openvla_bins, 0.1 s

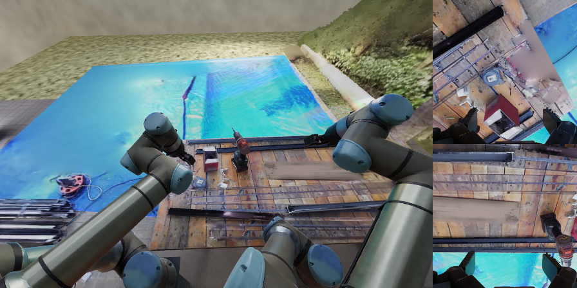R 403 4 693, -1 27 96, -100 3 -2, 88. L -154 70 806, 9 43 90, -84 -45 30, 87. Camera 928, -1 -69 -72

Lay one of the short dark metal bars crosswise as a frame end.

128 128 128 128 128 128 255 144 146 134 124 138 145 254
